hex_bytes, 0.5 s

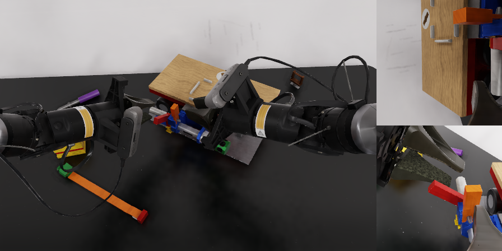R 1 428 381, -78 36 51, 54 -4 84, 22. L -98 457 405, 65 46 61, -24 88 -41, 23. Camera 567, -2 78 62, 100 3 0

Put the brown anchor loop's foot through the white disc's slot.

835AD861E54774177CC557FA7FE7F8800800800C38
